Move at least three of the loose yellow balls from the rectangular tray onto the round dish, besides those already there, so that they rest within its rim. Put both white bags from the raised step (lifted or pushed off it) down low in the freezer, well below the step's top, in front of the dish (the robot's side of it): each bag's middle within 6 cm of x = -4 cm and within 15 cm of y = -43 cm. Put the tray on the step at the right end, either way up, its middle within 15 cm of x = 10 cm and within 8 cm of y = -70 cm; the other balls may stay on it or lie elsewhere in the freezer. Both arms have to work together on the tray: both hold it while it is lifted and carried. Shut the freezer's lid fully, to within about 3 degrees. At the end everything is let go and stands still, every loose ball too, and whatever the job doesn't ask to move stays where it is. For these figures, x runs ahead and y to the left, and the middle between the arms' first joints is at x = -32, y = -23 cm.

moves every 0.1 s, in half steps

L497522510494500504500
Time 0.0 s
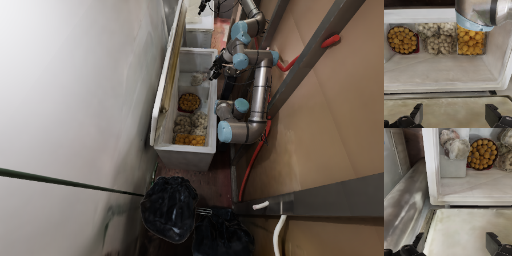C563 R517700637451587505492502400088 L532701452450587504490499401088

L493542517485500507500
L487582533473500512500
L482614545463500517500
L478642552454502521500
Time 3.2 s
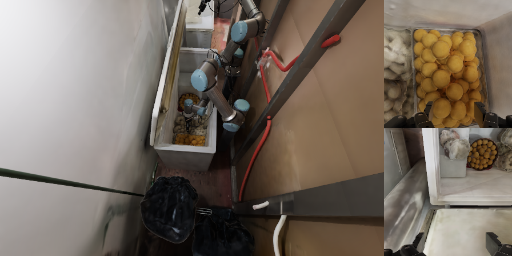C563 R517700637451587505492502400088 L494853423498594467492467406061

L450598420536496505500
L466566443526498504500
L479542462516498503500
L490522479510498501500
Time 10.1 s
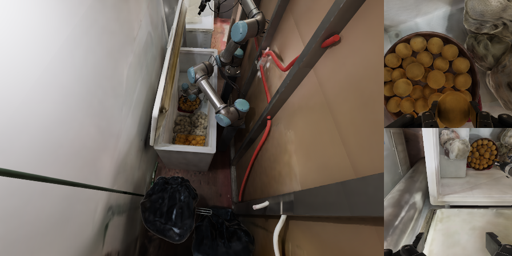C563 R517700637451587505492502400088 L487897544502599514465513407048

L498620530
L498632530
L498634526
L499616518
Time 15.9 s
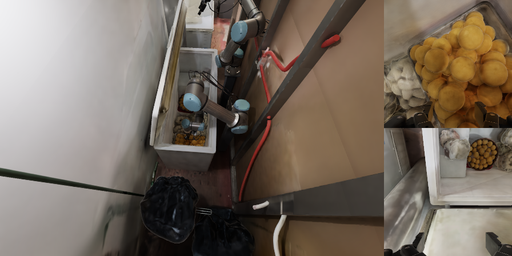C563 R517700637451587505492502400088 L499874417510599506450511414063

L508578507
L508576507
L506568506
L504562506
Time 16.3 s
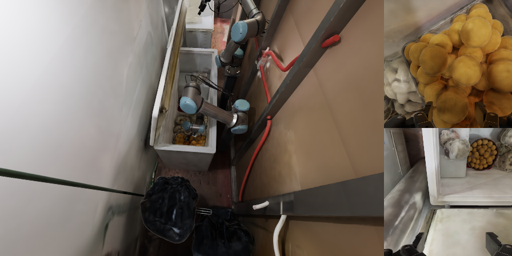C563 R517700637451587505492502400088 L500883417510599506450511414063

L502544504500500500460
L502530504500500500460
L500516502500500500460
L498508502
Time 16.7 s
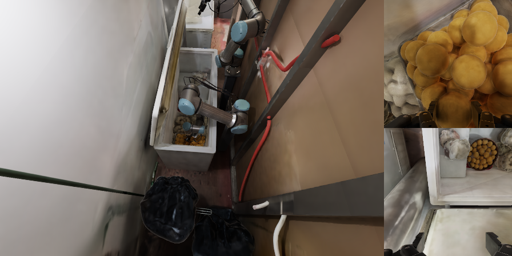C563 R517700637451587505492502400088 L501887417511599506450511414053

L498504502500500500460
L498502502500500500460
L498502502500500500460
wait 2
L496478502
L494456500
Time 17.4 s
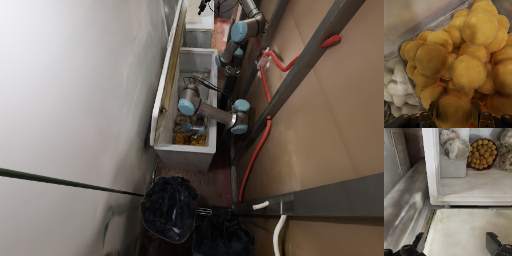C563 R517700637451587505492502400088 L501887417511599506450511414053

L495418516
L498384530
L491378567498498498490
L486380599
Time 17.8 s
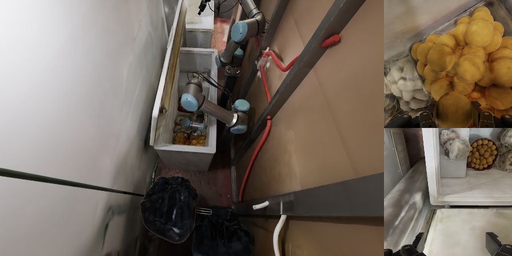C563 R517700637451587505492502400088 L500876421511599506450511414053

L466414632496496496490
L450446653496494494490
L437476668496494494490
L428494677496492494490
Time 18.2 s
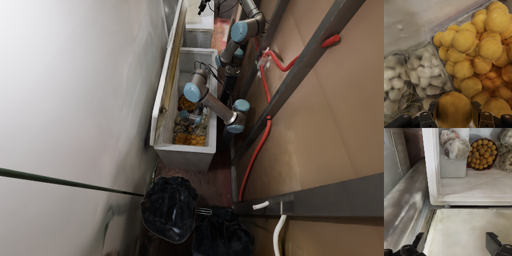C563 R517700637451587505492502400088 L495868437513599504452511413053

L436508684494492494490
L445518688494492494490
L465530690495492492490
L483538691495492492490
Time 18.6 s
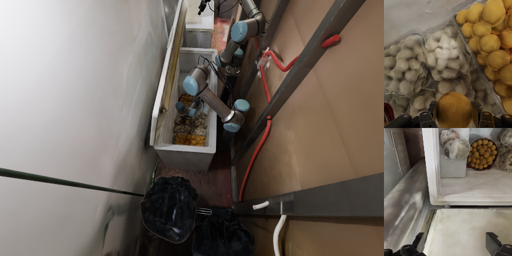C563 R517700637451587505492502400088 L488870459516599503455510411053

L503546689495492492490
L517552688495492492490
L530556687495492492490
L536560685495492492490
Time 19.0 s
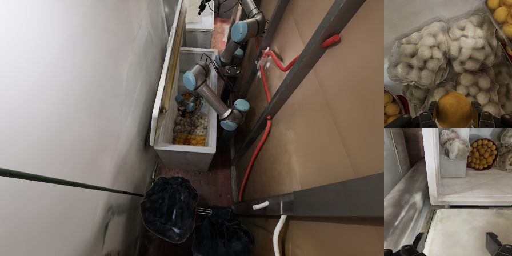C563 R517700637451587505492502400088 L489876482519598501458509410053

L540562684495492492490
L542562684494492494490
L544562682494492494490
L544562682496494494490
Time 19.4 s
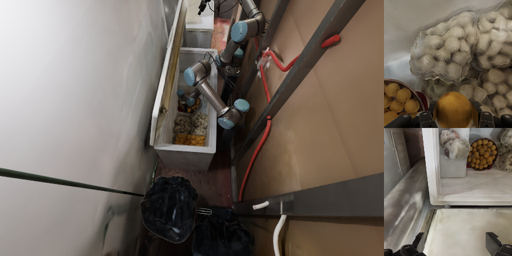C563 R517700637451587505492502400088 L494883503522597499461508408053

L544562682497494492490
L544562684497494492490
L542572678495494492490
L541582672494494494490
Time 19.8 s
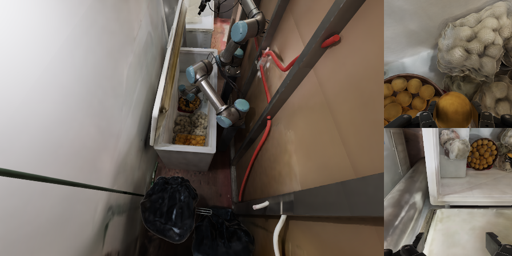C563 R517700637451587505492502400088 L499891525526597498464508407053

L535608647496494496490
L528632627498496496490
L519638592
L513638567
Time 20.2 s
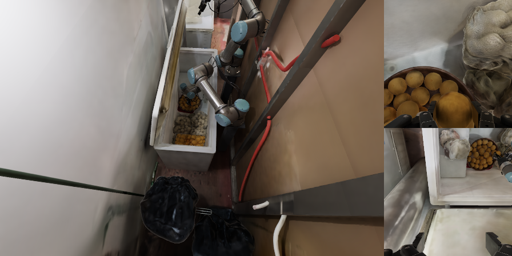C563 R517700637451587505492502400088 L502906541527596498466507406053

L509618541
L506600525
L505570514500500500514
L503544508500500500510
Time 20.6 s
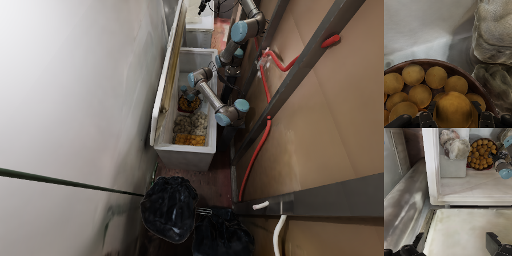C563 R517700637451587505492502400088 L503918544528596498466507406052

L502524506500500500510
L500512504500500500510
L500504504500500500509
hold
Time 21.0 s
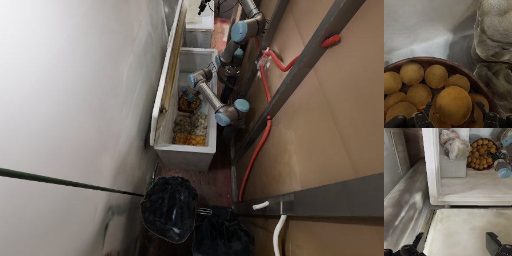C563 R517700637451587505492502400088 L503920545528596498466507406062

hold
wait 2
L494476500
L488452499
L487410487
